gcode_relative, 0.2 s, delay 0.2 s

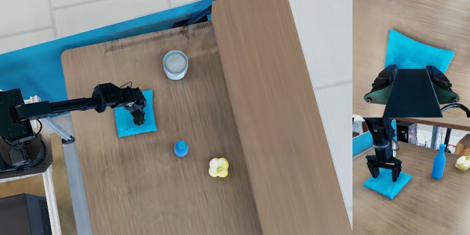R 293 58 26, 1 2 -100, 31 -95 -2, 50. Camera 357 -239 1318, 3 20 -98, 99 -15 0

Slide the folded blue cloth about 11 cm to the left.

G91 G1 X-0.7 Y10.8 Z0.3
